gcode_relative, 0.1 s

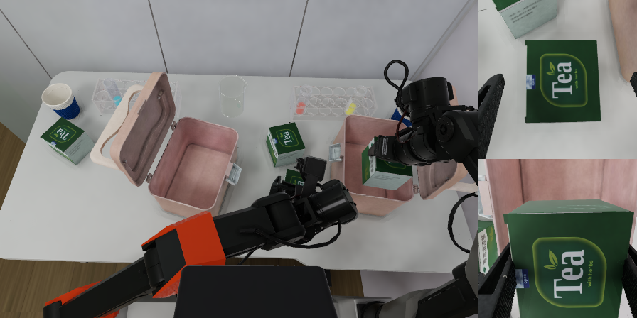R 317 -318 182, 34 -5 -94, -14 -99 0, 69. L 274 -143 111, 74 -20 -64, -26 -97 0, 100. Camera 2 9 776, 46 -1 -89, 1 -100 2

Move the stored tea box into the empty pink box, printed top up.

T1 G91 G1 X-0.2 Y-0.4 Z-24.8 A0.0 B0.0 C0.0 S65.9
T2 G91 G1 X-0.1 Y0.6 Z-10.3 A0.0 B0.0 C0.0 S100.8
